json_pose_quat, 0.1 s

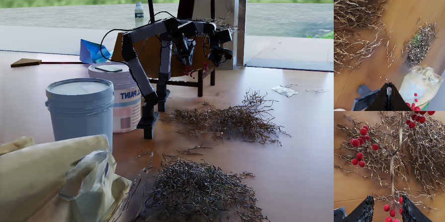R 190 -101 376, 24 49 -84, 94 -34 7, 31. L 337 74 333, 14 -73 -67, 31 -61 73, 3. Camera 388 -2210 820, -14 94 -32, 99 14 -1
{"right": {"position": [0.190, -0.101, 0.376], "rotation": [0.132, -0.780, -0.558, -0.250], "gripper": 0.031}, "left": {"position": [0.337, 0.074, 0.333], "rotation": [0.408, 0.897, 0.171, -0.002], "gripper": 0.003}}

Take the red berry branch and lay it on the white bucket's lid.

{"right": {"rotation": [0.132, -0.780, -0.558, -0.251], "gripper": 0.030}, "left": {"position": [0.337, 0.074, 0.332], "gripper": 0.000}}
